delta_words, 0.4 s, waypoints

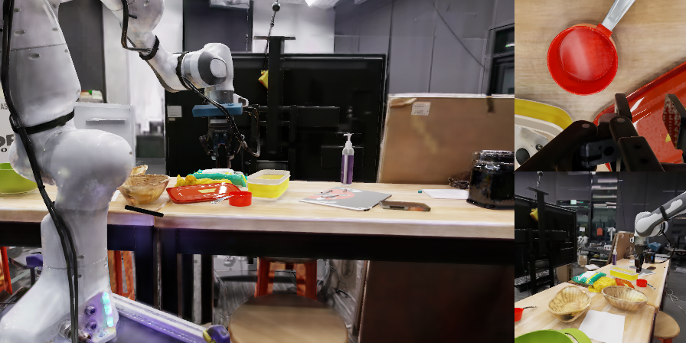R -102 116 983, 6 100 1, -99 6 9, 30. Camera 229, 0 14 99, 100 -2 0

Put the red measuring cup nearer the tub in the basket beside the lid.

R right 20 down 11 away 5 tipleft 3
